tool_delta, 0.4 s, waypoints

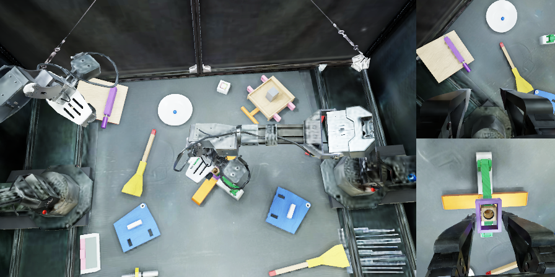R 7 864 196, 20 97 -16, -60 -1 -80, 36. L -323 703 314, 15 97 17, 74 1 -67, 43. Camera 981, -1 95 32, 100 1 0

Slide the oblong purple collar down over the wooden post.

R496500512502500501464 L500500500500500500499
